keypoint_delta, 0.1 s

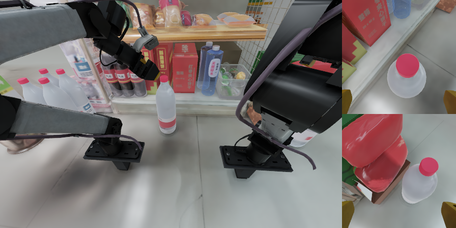R 489 169 382, 60 67 44, 59 0 -81, 88. L -84 194 467, 59 69 41, 54 4 -84, 89. Camera 549, -2 67 74, 100 4 0

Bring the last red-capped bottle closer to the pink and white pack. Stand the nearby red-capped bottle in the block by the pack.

R531523501508507493497509475 L507515501500502479504511492
